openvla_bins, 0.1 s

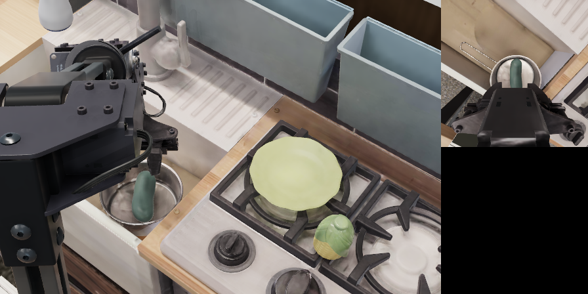R -93 15 708, 1 57 82, 100 2 -3, 38. Camera 594, 0 -62 -79

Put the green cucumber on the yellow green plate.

128 130 130 129 129 128 177
